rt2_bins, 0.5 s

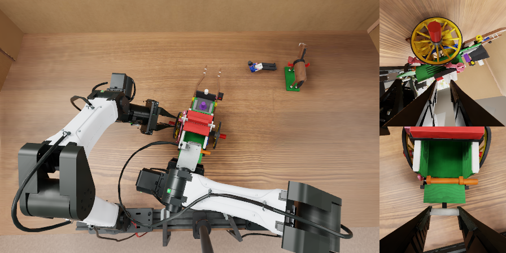R 166 32 102, 49 -12 -87, -25 -97 -1, 47. L 298 80 141, -2 -86 -50, 90 -23 36, 25. Camera 59 26 791, 32 0 -95, -2 -100 0

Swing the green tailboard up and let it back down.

0 129 128 128 128 127 128 245 128 128 128 128 128 128 184
